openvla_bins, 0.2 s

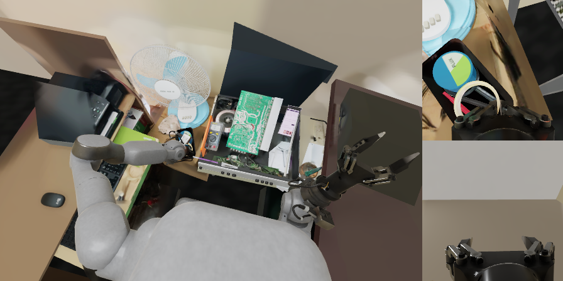R 382 9 435, 42 -63 -65, 88 46 12, 88. L -118 66 1259, 18 7 98, 86 48 -19, 5. Camera 1028, 0 -37 -93

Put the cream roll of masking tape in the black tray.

128 128 128 128 128 128 255 128 132 136 128 128 128 0
